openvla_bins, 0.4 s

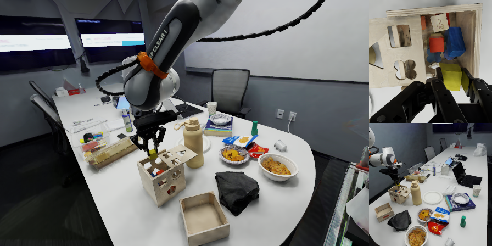R -128 113 616, 8 91 41, -83 29 -47, 30. Camera 542, -9 -90 -42

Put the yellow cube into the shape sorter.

123 134 135 128 123 126 1
